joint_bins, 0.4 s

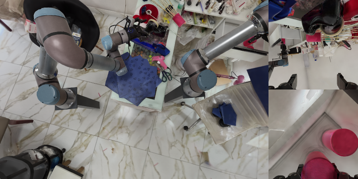R joints 21 -39 80 -130 -90 -93, 379 -1103 -84, 0 1 -100, -42 91 1, 56. L joints 19 -52 112 -230 -84 9, 386 -169 226, 41 -90 -16, 91 38 16, 81. Camera -165 -27 1014, 18 -1 -98, -9 -100 -1

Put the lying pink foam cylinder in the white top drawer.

128 130 128 126 128 128 47 128 128 128 128 128 128 234
